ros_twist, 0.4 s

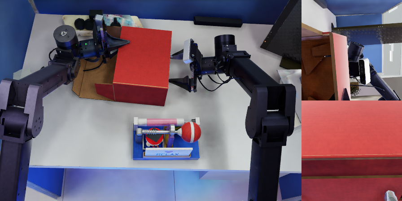R 502 -113 66, 9 94 -32, 99 -11 -2, 87. L 560 37 123, 23 -97 2, -4 1 100, 3. Camera 6 4 868, 43 -5 -90, -1 -100 5

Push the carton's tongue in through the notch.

right_twist: {linear: {x: 0.004, y: 0.046, z: -0.003}, angular: {x: 0.09, y: -0.01, z: -0.01}}
right_gripper: {position: 0.088}
left_twist: {linear: {x: 0.001, y: 0.002, z: 0.001}, angular: {x: 0.00, y: 0.00, z: 0.02}}
left_gripper: {position: 0.000}
